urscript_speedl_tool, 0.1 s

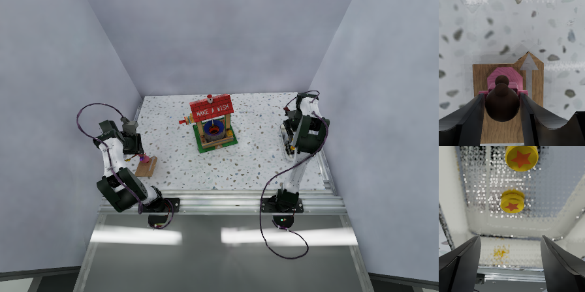R 378 865 548, 1 100 -10, 98 0 17, 52. L -451 790 453, 6 86 50, 100 -5 -3, 29. Camera 932, -4 86 51, 100 5 0

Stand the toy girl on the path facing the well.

speedl(in_tool([0.000, 0.000, 0.000, 0.00, 0.00, 0.00]), a=5) # right
rq_move(100) # right
speedl(in_tool([-0.002, 0.250, -0.065, 0.35, -0.23, -0.28]), a=5) # left
rq_move(255) # left
